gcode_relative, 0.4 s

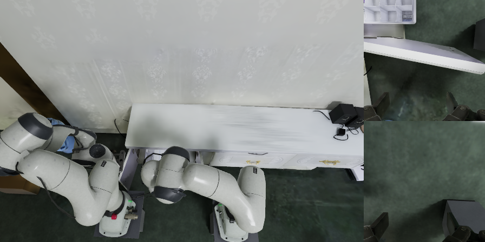R 141 113 89, -7 27 -96, -99 -9 4, 88. L 239 393 291, 13 5 -99, -99 0 -13, 88. Camera -177 -12 1565, 51 0 -86, 4 -100 3

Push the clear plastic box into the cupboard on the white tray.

T1 G91 G1 X62.9 Y-3.8 Z-9.7 A-3.6 B-8.1 C1.0 S87.8
T2 G91 G1 X-3.6 Y-0.6 Z-19.8 A-1.5 B1.3 C0.5 S87.8
